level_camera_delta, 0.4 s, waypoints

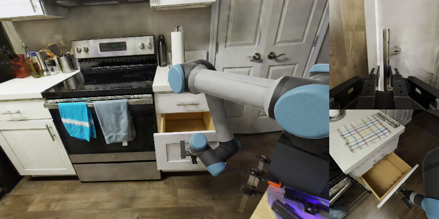R 130 712 752, 1 82 57, 1 -57 82, 19. Camera 355, -3 46 89, 100 6 0

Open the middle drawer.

R500500474502500500499
